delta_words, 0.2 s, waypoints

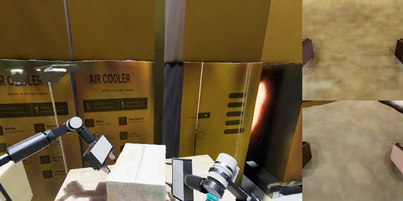R 81 485 578, -34 50 80, -5 84 -54, 74. L -171 484 600, 56 83 0, 8 -6 99, 74. Base. Camera 623, 0 23 97, 100 0 0

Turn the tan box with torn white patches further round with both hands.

R down 2 tipaway 0 L down 2 tipaway 0 B500500500
